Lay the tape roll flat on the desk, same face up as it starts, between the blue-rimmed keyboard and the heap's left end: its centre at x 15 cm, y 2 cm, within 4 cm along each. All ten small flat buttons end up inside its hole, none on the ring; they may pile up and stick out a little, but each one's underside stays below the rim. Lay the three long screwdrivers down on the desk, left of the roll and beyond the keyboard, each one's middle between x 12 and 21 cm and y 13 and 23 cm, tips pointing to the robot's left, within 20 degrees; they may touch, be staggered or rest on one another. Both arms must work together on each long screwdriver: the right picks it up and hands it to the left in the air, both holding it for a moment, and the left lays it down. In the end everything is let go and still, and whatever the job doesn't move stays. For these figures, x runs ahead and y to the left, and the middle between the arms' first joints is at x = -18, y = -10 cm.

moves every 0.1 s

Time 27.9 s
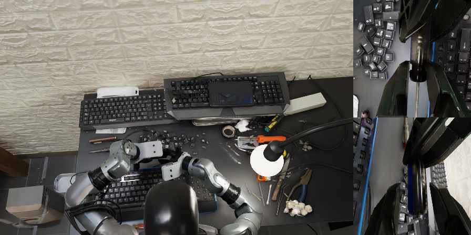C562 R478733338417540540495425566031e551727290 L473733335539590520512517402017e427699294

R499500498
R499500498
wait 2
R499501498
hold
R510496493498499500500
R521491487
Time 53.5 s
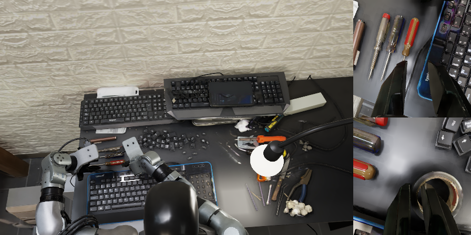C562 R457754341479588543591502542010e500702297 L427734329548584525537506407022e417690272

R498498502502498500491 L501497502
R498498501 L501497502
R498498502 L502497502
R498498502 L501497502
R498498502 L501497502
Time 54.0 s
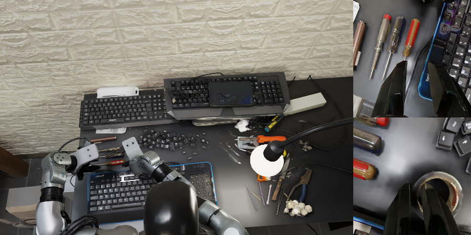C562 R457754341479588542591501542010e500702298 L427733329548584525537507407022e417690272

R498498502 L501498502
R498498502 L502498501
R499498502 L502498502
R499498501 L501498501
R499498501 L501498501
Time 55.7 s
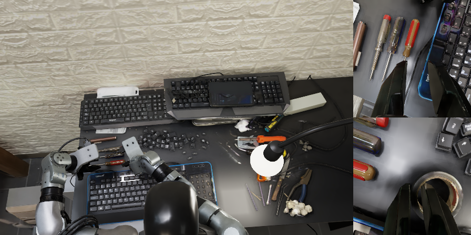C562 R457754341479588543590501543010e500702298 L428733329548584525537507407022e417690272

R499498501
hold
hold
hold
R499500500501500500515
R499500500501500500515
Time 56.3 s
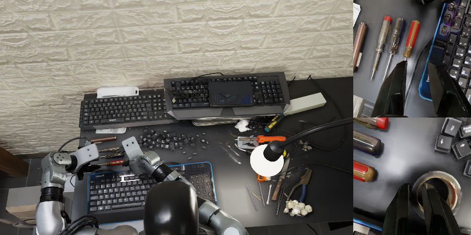C562 R457754341479587544590500543012e500702297 L428733330548584526537507407022e417690272

R499500500500500500513
hold
hold
hold
hold
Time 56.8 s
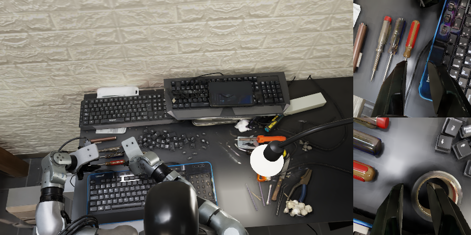C562 R457754341479587544590499543024e500702297 L428733330548584526537507407022e417690272

hold
hold
R500487500
R500474500
R513477506501503501495
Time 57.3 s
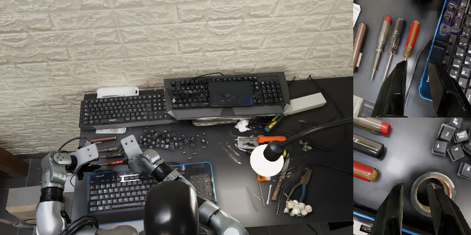C562 R457749342480587544591499542023e501703298 L428733330548584526537507407022e417690272

R528488512501507501495
R545494520503511501500
R553491526505512501500
R558492527505513501500
R558493526504513501500
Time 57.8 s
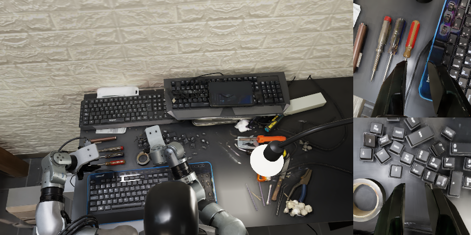C562 R479748351488586550597499525020e509713299 L428733330548584526536507407022e417690272

R557495525503513501500
R558496525503513500500
R557497524503513501500
R556498523503513501500
R552499522503512502500
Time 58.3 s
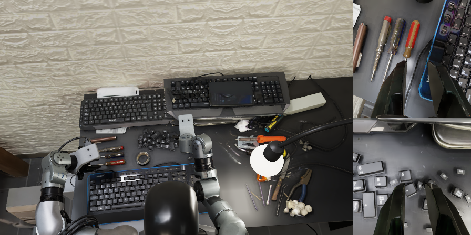C562 R507746363500583556600498502020e520715303 L428733330548584526536507407022e417690272

R548499521502512502500
R538502516501509501500
R530505513501507501500
R516509508501504500500e516500501
R507514503e512504499
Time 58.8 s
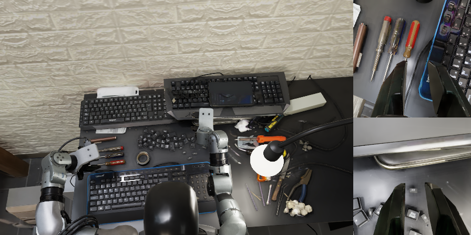C562 R521747369506581558599500490020e529714306 L428733330548584526536507407022e417690272

R499512500
R497505500
hold
hold
hold
hold
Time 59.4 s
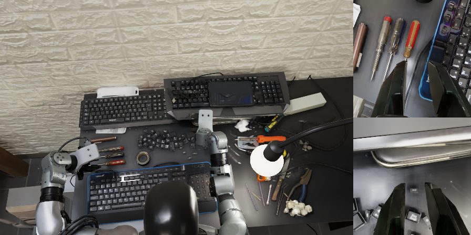C562 R521750369506582557599500490020e531715305 L428733330548584526536507407022e417690272

hold
hold
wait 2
R501505499
R500509499
R500512499
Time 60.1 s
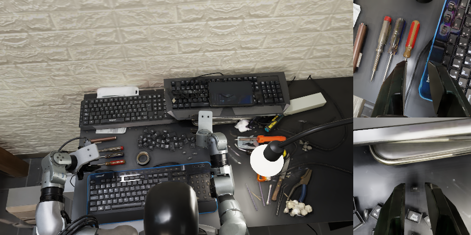C562 R521752368505582557600500490020e531716305 L428733330548584526536507407022e417690272

R500512500
R501513500
R502512500
R502508500
R502506498
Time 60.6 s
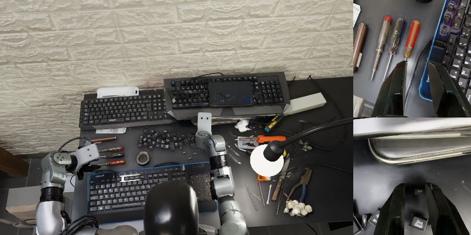C562 R520755369504581558600502490020e531717304 L428733330548584526536507407022e417690272

R503506497
R503506497
R503506497499500499480
R503506497499500499480
R501505496498500499491
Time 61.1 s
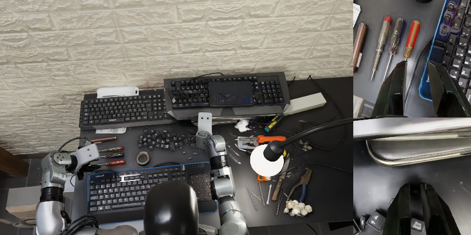C562 R521755369505581559599501490010e531717304 L428733330548584526536507407022e417690272

R501506496498500499491
R501506496498500499491
R501506496
R501506496
R501506496
R501506496
R501506496
R501506496
R501506496
R501505496
R501505496
R499494495
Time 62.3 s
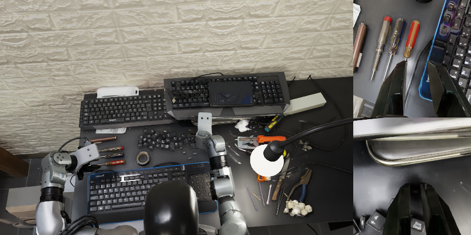C562 R521755369506581559600500490010e531717304 L428733330548584526536507407022e417690272

R496483494498498500491
R477482487499493501491
R457483484501488502491
R445488480502485502491
R446491478502484501491
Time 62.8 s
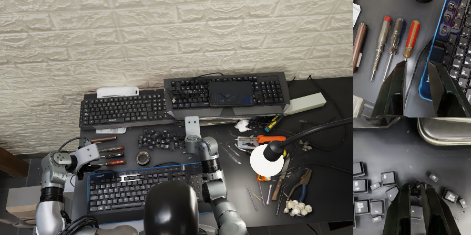C562 R507751362498583556600500504010e524719302 L428733330548584526536507407022e417690272

R445492477502484501491
R443492476502483500491
R443493476501483500491
R442493476502483500491
R444494477502484500491e484493497
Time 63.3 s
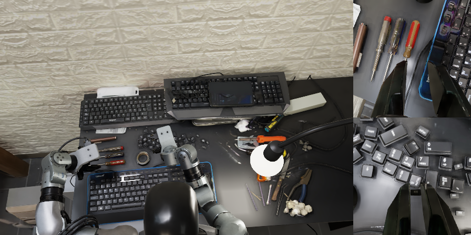C562 R483749351484582555596500528010e514719298 L428733330548584526536507407022e417690272

R445495477501484500491e484491498
R451496479500486501491
R459497482500489501491
R470498487500492501491
R476497490501493500491
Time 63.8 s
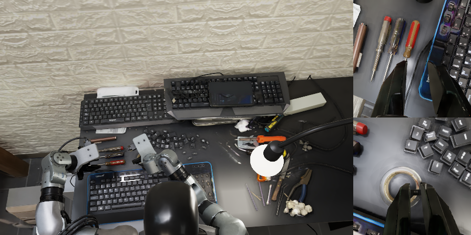C562 R466748344474582551590501544010e509716298 L428733330548584526536507407022e417690272

R486498495501496500491
R492498498
R496498500
R497497501
R497497500
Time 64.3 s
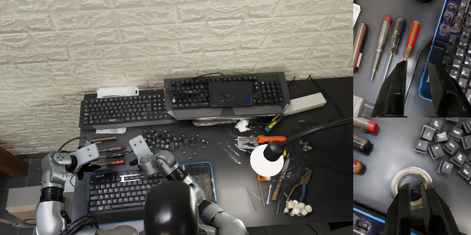C562 R463749342473582550588500547010e508714297 L428733330548584526536507407022e417690272

R497496500
R497496501
R497497501
R497497500
R497497501
R497496501
R498497501
R498497501
R498497501
R498497500
R498497501
R498497501
R497497500
R498497501
R498497501
R498497501
R498497501
R498497501
R498497501
R498497501
R498498500
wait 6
R500503500
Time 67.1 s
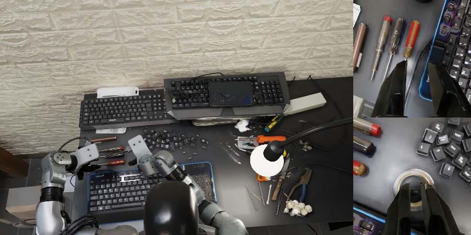C562 R462748343472582551588500547010e507714297 L428733330548584526536507407022e417690272

R499507500
R499510500
R500512501
R501510501499501499514
R502506501499501499506
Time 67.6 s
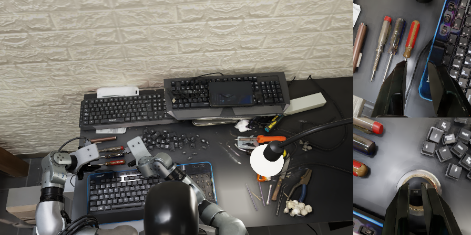C562 R461750343471581551588501548011e507715297 L428733330548584526536507407022e417690272

R503504501
R503502501
R502502501
R502502501
R502502501
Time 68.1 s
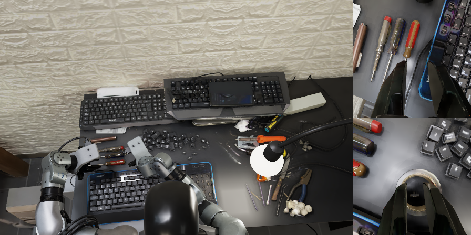C562 R461751343472581551588501548016e507715297 L428733330548584526536507407022e417690272

R503491501
R503481501
R516483502499503500505
R525492501498505502505
R542497504499508502500
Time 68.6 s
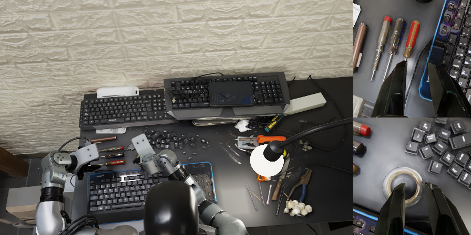C562 R465747343475582552589499545020e508715297 L428733330548584526536507407022e417690272

R553496508500510501500
R558495509500511501500
R558496508500511501500e531515504
R552497506500509502500
R543496503500507503500
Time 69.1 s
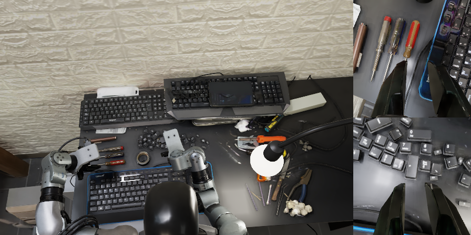C562 R493746348487582556597498526020e520723297 L428733330548584526536507407022e417690272

R530499502500505503500
R525502502500504502500
R513508501e520505499
R506512500e520504499
R499509499
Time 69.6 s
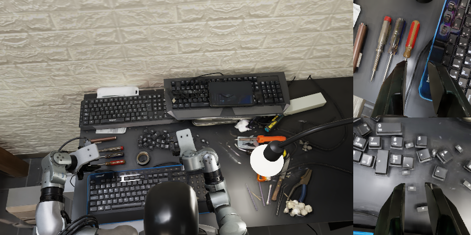C562 R502748349488581557598499521020e528725297 L428733330548584526536507407022e417690272

R498505499
R500502499
R502501500
R502501499
R502501499
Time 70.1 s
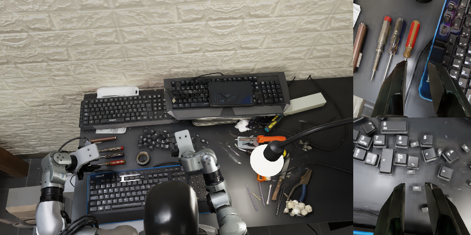C562 R501749348487581557598500522020e529726297 L428733330548584526536507407022e417690272

R502501500
R502502500
R502502500
R502502499
R502501499
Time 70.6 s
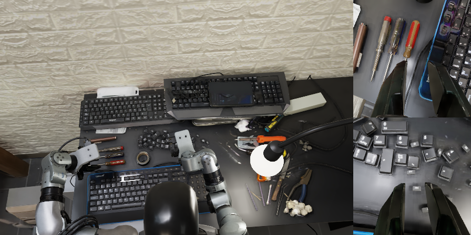C562 R500749348487581557597500522020e529726297 L428733330548584526536507407022e417690272

R502501499
R502501500
R501501500
R502501500
R501501500
R501501500
R502501500
R501501499
hold
R502501500
R502501500
R501501500
R502501500
R502501500
R502509499
R503516499499501500500
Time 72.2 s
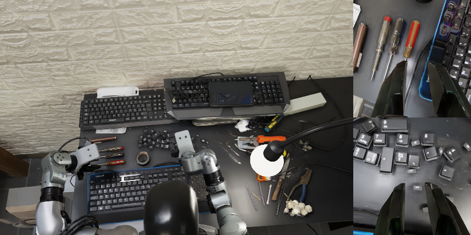C562 R500750348486581557597501522020e530726297 L428733330548584526536507407022e417690272

R504518499
R503515500
R502509500e512500500
R502505501e510499501
R501503499
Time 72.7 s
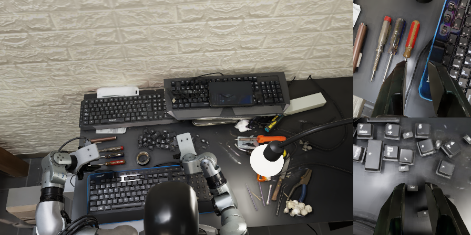C562 R502755349489581558598498521020e534727296 L428733330548584526536507407022e417690272

R498502498
R499501498498500502480
R499501498498500502480
R500501499498500501491
R500501499499500501491
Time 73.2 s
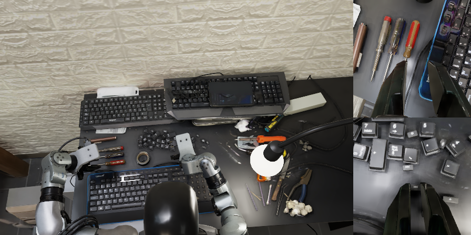C562 R501755348488581557598499521010e533727296 L428733330548584526536507407022e417690272

R500501499499500501491
R498491499
R497480498
R478480495499496502491
R461489492498492502491e484488510
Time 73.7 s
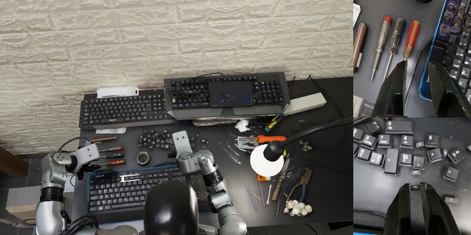C562 R499749348487580558597499523010e530726297 L428733330548584526536507407022e417690272

R448497491498489500491e480486510
R444501489498488500491
R445504489498489500491
R449504492498491499491
R457504494499492499491
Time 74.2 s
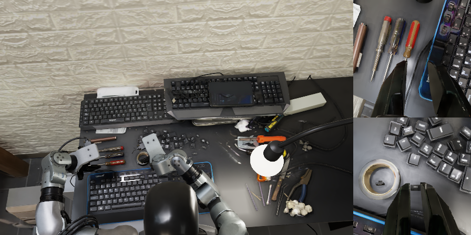C562 R471747344474581553591501542010e518718301 L428733330548584526536507407022e417690272

R464505495499494499491
R476505496499496499491
R482503497498497499491
R492503499
R498503500
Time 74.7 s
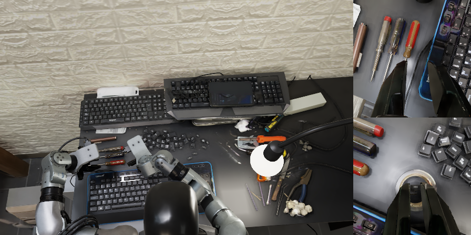C562 R462748342472581551588500548010e512712302 L428733330548584526536507407022e417690272

R500502500
hold
hold
hold
hold
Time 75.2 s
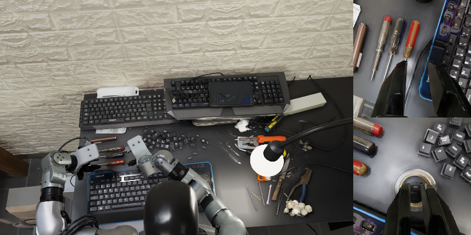C562 R462748342472582551588500548010e512712302 L428733330548584526536507407022e417690272

R501504501
R500507501
R500510501
R502512501
R501509501500500500514
